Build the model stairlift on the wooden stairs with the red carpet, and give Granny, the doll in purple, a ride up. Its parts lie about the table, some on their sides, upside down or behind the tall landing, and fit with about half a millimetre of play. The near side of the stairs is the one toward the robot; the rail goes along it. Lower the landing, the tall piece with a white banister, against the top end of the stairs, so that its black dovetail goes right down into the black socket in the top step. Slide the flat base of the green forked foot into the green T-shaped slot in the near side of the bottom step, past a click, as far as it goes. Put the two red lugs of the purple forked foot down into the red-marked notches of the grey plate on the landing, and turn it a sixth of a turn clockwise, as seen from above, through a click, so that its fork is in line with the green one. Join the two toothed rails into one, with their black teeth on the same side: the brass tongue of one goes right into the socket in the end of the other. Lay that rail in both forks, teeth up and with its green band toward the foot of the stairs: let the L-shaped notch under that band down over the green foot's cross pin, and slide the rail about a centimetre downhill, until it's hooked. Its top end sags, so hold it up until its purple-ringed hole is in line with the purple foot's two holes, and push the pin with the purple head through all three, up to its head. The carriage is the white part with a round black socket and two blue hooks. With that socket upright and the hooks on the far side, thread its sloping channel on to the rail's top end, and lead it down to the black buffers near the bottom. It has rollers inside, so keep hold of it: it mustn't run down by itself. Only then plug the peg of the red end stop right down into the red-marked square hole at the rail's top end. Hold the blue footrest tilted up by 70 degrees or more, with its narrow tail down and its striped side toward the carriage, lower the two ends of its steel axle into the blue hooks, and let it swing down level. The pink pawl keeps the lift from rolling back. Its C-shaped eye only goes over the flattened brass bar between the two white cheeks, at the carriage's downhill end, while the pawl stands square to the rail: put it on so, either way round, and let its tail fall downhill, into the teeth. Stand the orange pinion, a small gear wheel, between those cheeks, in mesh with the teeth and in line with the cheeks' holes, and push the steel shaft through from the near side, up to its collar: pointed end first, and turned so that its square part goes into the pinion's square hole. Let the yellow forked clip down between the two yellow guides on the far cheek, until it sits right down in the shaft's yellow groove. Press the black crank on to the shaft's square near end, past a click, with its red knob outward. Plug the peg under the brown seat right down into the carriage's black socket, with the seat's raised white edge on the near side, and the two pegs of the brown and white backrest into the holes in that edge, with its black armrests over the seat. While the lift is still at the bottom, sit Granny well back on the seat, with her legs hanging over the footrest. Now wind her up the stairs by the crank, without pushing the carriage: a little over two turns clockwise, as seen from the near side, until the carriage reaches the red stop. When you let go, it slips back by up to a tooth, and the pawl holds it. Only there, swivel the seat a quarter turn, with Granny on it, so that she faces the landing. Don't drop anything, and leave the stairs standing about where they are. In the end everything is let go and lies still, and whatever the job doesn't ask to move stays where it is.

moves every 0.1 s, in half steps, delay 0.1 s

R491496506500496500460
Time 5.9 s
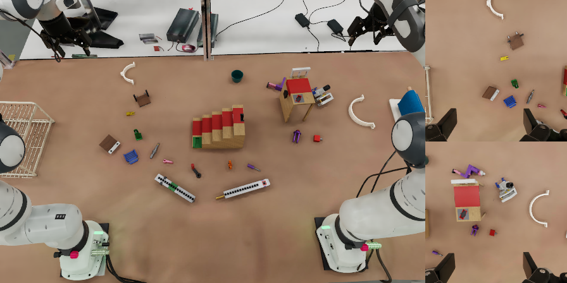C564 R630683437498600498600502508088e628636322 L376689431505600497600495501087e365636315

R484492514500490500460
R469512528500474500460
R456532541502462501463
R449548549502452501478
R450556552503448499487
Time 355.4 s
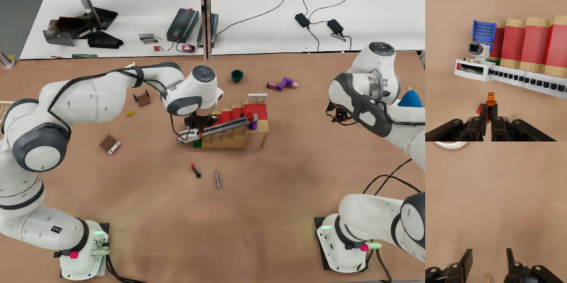C564 R615733395501600500515500401048e619634278 L485751389495600502598505519009e390647330

L445494497502444492491
L444494496500444493491
L445496497501446491491
L444496499501446491491
L444498499501444491491
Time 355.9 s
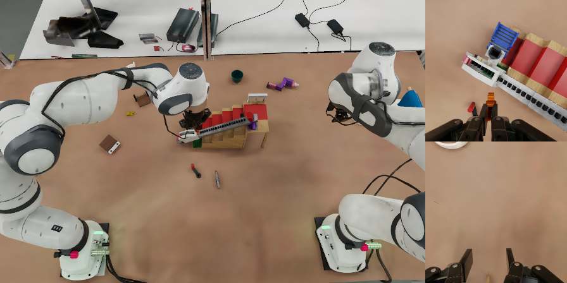C564 R615733395501600500515500401048e619634278 L480751392501600502586498551009e387644327

L443498498498444492491
L444500496498444492491
L445500497499444490491
L445502497499444490491
L445506497499444490491
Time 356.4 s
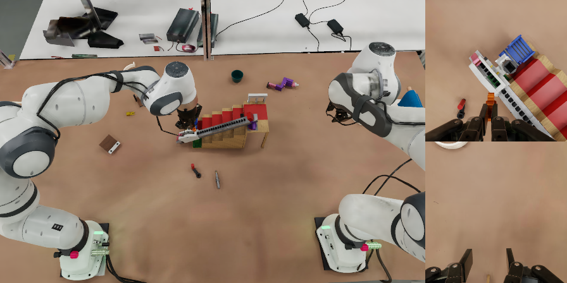C564 R615733395501600500515500401048e619634278 L475753395507600503560493579009e384642324

L444506496499444490491
L445510497497446489491
L445512497497446489491
L445516497496444488491
L445518497495444490491
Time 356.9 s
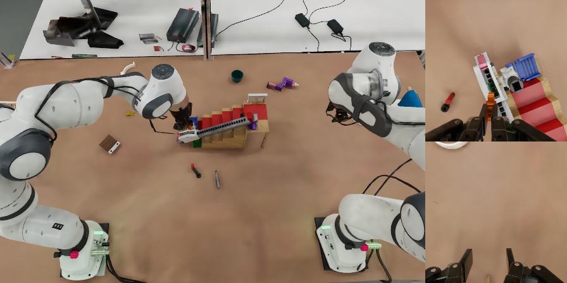C564 R615733395501600500515500401048e619634278 L470756398513599505533491594009e382640322

L448522497495444490491
L453524497495446490491
L459514494498460492491
L468514490499472495491
L475512487498480496491
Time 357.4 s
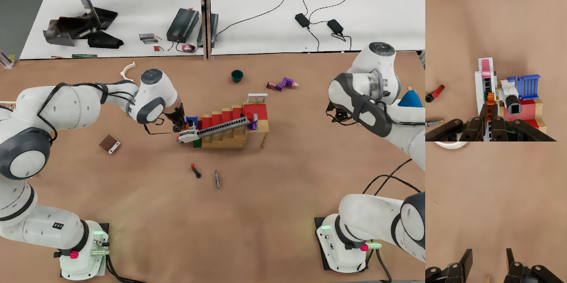C564 R615733395501600500515500401048e619634278 L466762400519598507502492600009e381640322

L479512488497484498491
L484514488497486498491
L485512491498490499491
L490514489498492499491
L493518489
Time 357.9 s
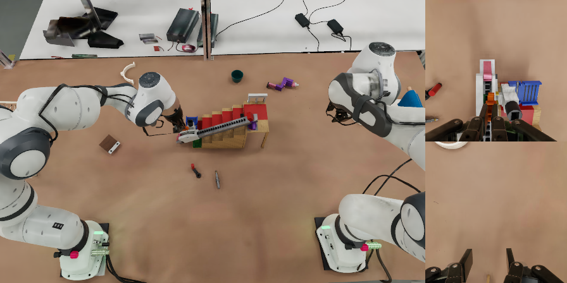C564 R615733395501600500515500401048e619634278 L465764400519598508495493600009e381640322

L496522491
L496520491
L495516492
L491512495
L490510497
